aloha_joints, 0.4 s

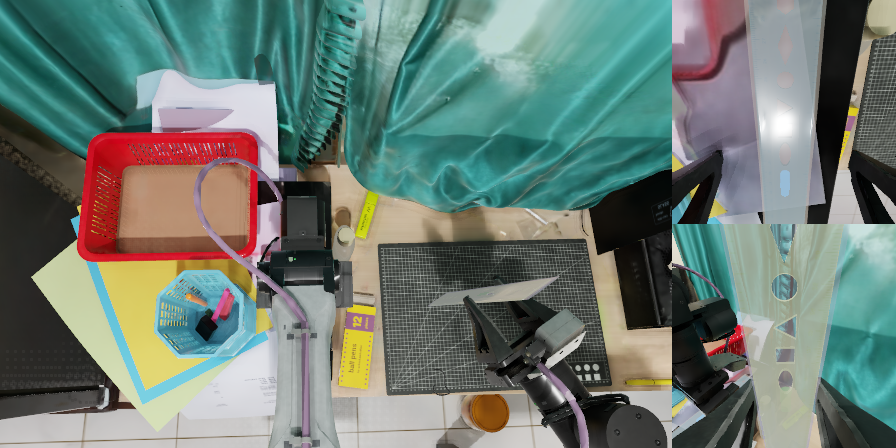R joints 30 85 35 49 -2 0, 379 8 213, 85 53 -2, 53 -85 1, 39. L joints 1 121 90 -54 0 1, 420 226 14, 9 0 -100, 0 -100 0, 88. Camera 318 216 768, 26 -5 -96, -2 -100 5
[0.020, 2.118, 1.577, -0.940, 0.002, 0.017, 0.98, 0.532, 1.488, 0.609, 0.858, -0.028, -0.004, 0.43]

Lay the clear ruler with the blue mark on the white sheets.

[0.021, 2.098, 1.583, -0.958, 0.006, 0.018, 1.00, 0.532, 1.488, 0.609, 0.858, -0.028, -0.004, 0.31]
